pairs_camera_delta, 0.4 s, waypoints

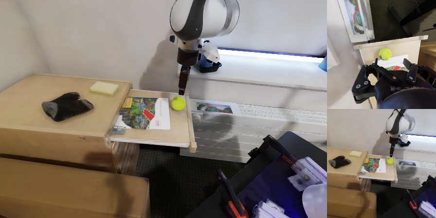R 80 -83 621, -6 78 62, -22 60 -77, 90. Camera 407, 6 -77 -64

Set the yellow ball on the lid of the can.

position x=-10 y=+59 z=+66 rotation rx=+0.7 ry=-0.9 rz=-0.3
